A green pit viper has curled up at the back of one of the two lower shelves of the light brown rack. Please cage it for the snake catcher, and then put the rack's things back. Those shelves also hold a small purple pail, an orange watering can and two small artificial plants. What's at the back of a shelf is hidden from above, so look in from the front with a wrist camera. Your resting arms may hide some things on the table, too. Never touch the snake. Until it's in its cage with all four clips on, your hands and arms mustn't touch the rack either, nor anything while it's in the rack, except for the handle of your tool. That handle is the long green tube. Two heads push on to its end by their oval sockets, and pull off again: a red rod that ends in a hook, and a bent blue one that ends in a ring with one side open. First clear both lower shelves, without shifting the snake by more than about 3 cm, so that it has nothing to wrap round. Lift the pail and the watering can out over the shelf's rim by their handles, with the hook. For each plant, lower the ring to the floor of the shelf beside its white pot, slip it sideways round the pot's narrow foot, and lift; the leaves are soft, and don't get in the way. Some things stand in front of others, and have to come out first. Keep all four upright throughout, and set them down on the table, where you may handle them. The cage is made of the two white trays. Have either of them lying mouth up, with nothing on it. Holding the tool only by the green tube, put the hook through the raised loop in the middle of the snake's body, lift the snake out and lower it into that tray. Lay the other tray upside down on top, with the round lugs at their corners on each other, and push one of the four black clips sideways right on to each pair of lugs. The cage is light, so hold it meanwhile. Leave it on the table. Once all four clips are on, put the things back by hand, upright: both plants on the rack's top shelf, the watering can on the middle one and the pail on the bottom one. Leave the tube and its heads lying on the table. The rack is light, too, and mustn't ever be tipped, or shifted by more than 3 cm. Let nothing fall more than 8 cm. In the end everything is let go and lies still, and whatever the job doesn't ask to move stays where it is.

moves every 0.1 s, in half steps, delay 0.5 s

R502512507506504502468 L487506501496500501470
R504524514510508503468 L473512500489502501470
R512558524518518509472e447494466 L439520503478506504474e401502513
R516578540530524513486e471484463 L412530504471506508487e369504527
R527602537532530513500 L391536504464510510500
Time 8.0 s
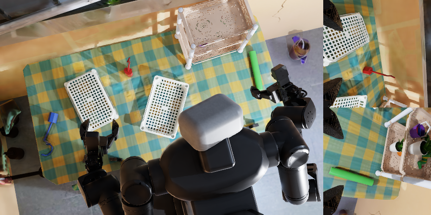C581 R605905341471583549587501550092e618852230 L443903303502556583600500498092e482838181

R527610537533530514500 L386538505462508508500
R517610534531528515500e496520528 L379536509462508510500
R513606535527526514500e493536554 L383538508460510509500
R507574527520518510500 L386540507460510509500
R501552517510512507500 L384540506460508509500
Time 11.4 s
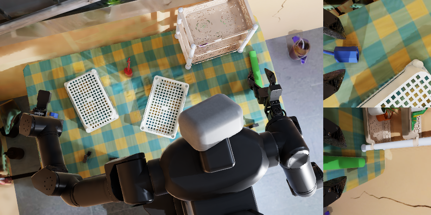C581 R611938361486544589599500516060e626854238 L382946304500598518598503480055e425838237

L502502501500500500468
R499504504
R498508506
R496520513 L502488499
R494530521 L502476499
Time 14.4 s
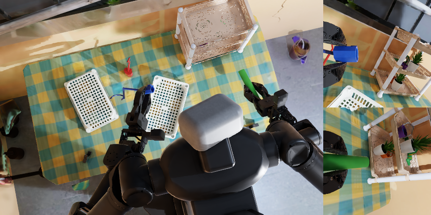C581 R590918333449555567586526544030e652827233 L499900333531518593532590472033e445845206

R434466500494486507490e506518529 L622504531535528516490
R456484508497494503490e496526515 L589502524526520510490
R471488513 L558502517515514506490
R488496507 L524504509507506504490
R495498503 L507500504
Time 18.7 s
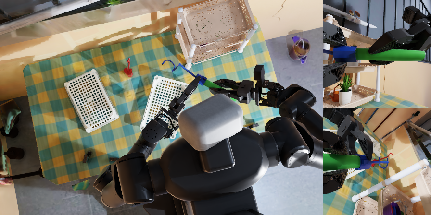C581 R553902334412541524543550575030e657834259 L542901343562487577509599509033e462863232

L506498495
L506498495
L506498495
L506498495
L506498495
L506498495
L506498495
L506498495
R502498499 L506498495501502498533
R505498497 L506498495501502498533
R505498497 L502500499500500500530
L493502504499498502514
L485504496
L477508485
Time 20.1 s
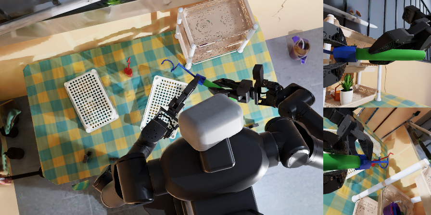C581 R553902334412541524543551575030e657834259 L543901342563487577510599509043e462863232

R508486494506504502490 L458514467496496499500
R515474484512506503490 L443518452493494496500
R531450459523510507490 L432532455475488486461
R546428442532514511490 L430538467459482476461
R556420422534516512490 L432540476451478469469
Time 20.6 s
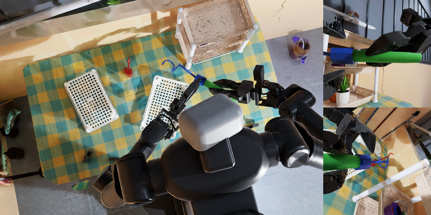C581 R553902333412541524544551574030e657832255 L543901340563487576510599509064e461863229

R560420424536518512490 L430544482447474466487
R560426430529524508490e441440366 L430544484446474464500
R561440439521530506490e429438378 L432544482444474463500
R559446453510540501490 L430544482444474465500
R559462461497546495490 L430542482445474466500
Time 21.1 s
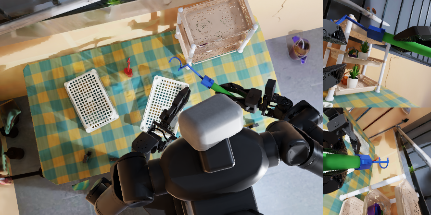C581 R562883322412521543548531582030e655821235 L527909331550500587532593481028e456858217

R556472470486554492490 L428542481446474464500
R556486479476560491490 L430540484446474464500
R552504494471552485490e456400471 L430540484445474466500
R548520508468542480490e488420497 L429538486445474466500
R538540528470524473490 L429536486444472463500
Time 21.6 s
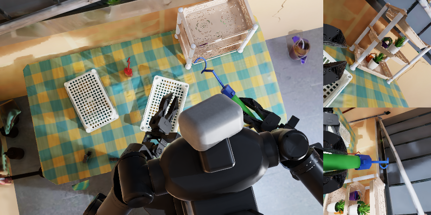C581 R577868310431514571572522565030e641802210 L512920326536532588568556452027e456852206

R537558546472512469490 L429534488445472466500
R535566566475500466490e575550544 L432532489449474467500
R530568577477492464490e595586567 L431530495453476468500
R515544563487488473490 L444520500467482478500
R510518551494492484490 L455512506479488488500
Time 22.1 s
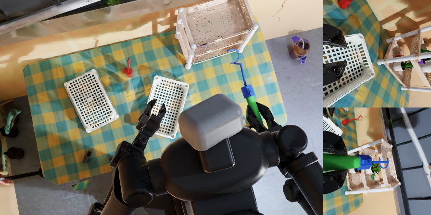C581 R589873311465542584594519529030e634788203 L499930321534560573588507453027e456850202

R507510525498498493490 L479508502490494493500
R502496515 L486504504e507506504
L494502498
L494502498
L492502498
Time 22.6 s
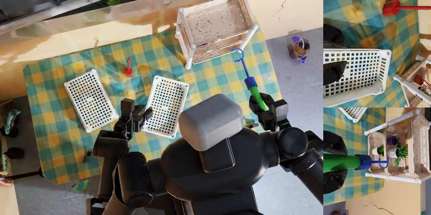C581 R596890323476566571595501530030e646798211 L487937318540574553591470473027e457854207

L495502496
L495502496
L493504496
L493504496
L493504496
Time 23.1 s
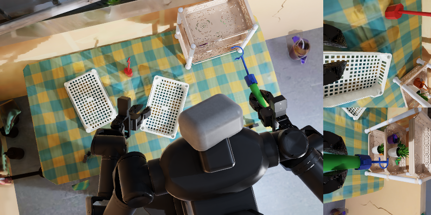C581 R596889325477565572595500531030e647801213 L486937318540574554592469474027e458855208

L493504496
L493504496
L493504496
L495504496
L496502499
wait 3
R497500512 L503506505
R492500521 L507514510
R482496549 L521528523
R476494568 L528540531
R471486585504498501490 L526534526
R470488589 L518524518
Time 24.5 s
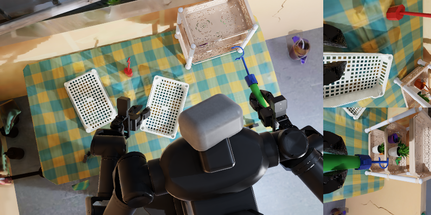C581 R596890325477566572595500530030e648804215 L485938318540575553592469475027e458856209

R474490582 L507510510500500500473
R478500562 L505502506500500500473
R484520533e506534545 L503500503500500500482
R486530519e503522532
R487536509 L504494501
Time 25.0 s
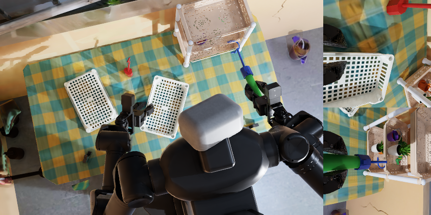C581 R591891341477567571595500530031e651820226 L490946323540575553592469475023e461859214

R488532507 L502488501
R482518503 L503486484500484500499
R478506498 L501486467500470500499
R474500495 L512494443499456498499
R473498494 L508496438501444498499
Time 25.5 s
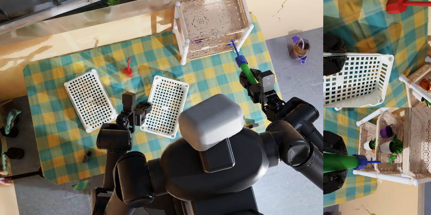C581 R588897348477566572595500530030e652830236 L490946324540575553592469475002e463859213

R471496494 L512500429501442496499
R471496492 L509500426499442498499e586448425
R473496492 L508508444499456498499e541460451
R473496492 L513512462499476498499
R476490495 L509512482499488498499
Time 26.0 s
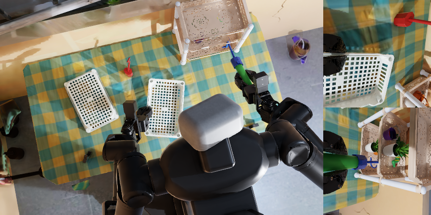C581 R583900347477566572595500530030e650834238 L490943314518575564595470508002e476855201

R482484497 L506510493
R490474499 L502504499500500500525e456502500
R496466499 L501500502500500500525e442502500
R500458500 L502490492499504502520
R500456500 L507480483502502501508
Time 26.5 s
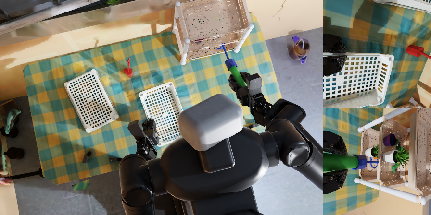C581 R578899346477566572595500530030e649836238 L490945304501575566589469534002e488848190

R500456500 L514456473506504502500
R502456499 L525436465510508503500e452452457
R512460489500496500490 L559418496528522512500e447460468
R521468479502492501490e533442480 L595412523542536520500
R536482462502488499490e542400456 L624424538549542518500
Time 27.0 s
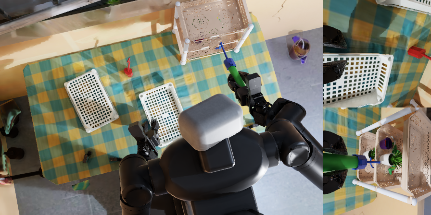C581 R577892345477566571595500531030e649835238 L490944303500575566589470534025e482846188

R547492447501484498490 L625440544550544521500
R549500437499482498490 L620464547552544523500
R553498438501484498490 L615478550552542521500
R556512435497492497490 L584498535535530516500
R562524437495500496490 L554502524522518511500
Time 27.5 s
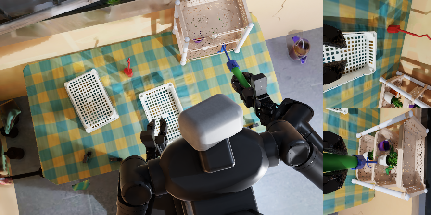C581 R580885340473566570594501535030e652825233 L506923305508553585597478505025e476842185

R563546449496526499490 L525498514512508503500
R565568461496550499490 L508500507e485508516
R549596466495556503490 Le481504509
R542610477499554504490
R535620481499546504490
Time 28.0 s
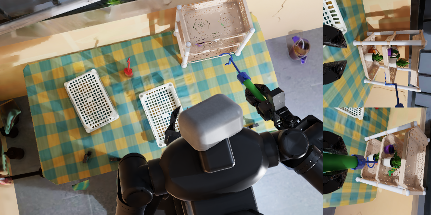C581 R595886326469565569591499542030e649803216 L529917315530522593595500469025e475852196

R528620483499540502490
R515604492499524502490
R501592496499510502490e496562530
R501564502e519542535
R497552497 Le486500504
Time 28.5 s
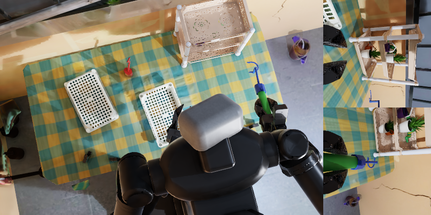C581 R608908319500566575600499501030e638811208 L530917316531521593595500469025e474854198

R497532497 Le486500506
R498518499
R498508499e519502514
Re519498512
hold
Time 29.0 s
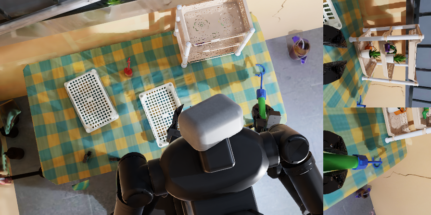C581 R611928318508566575599500489030e632826211 L530917316530521593595500469025e474854199

hold
hold
hold
R499492498
R499482498
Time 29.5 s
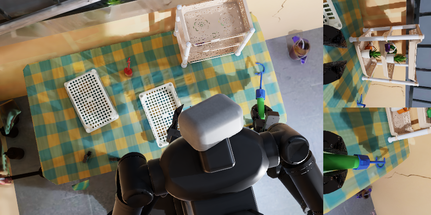C581 R610930318508566575599500489030e634827213 L530917316530521593595500469025e472854199

R496450501500498500490
R494424505502496499490
R481394509504490499490
R469380508503484497490
R459372511506480495490
R455372510506480495490
R442398512506474495490
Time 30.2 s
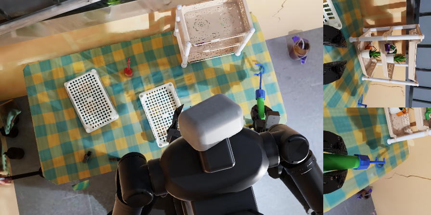C581 R608920318506566575600500492030e638819212 L530917316530521593595500469025e472854199

R429422515507468496490
R438460513507470496490
R449484512507476498490
R473496507502488499490
R491496504
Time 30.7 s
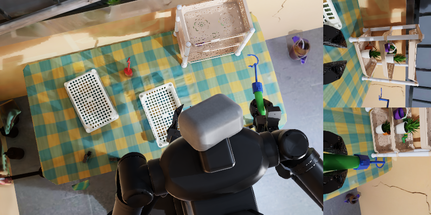C581 R598894320496564577600496509030e646806213 L530917316530521593595500469025e472854199

R497494503
R499494504
R499496504
R499496504
R499496504
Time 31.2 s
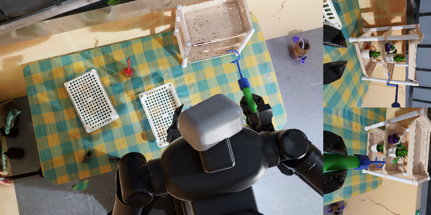C581 R588889321485562577597493525030e651805218 L530917316530521593595500469025e472854199

R499496504
R499496502
R499496502
R499496502
R499496502
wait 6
R501498502
R505496504502498501490
R510494507502494501490
R516494509502492499490
R516494517502494499490
R511496520
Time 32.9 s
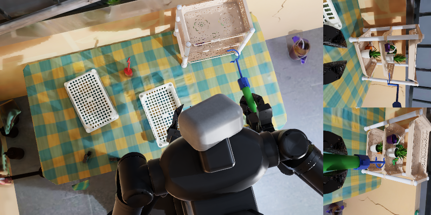C581 R588889322485561577597493525030e652804218 L530917316530521593595500469025e472854199

R500498527e516518523
R490496535e516532530
R487496538
R489496538
R488496540
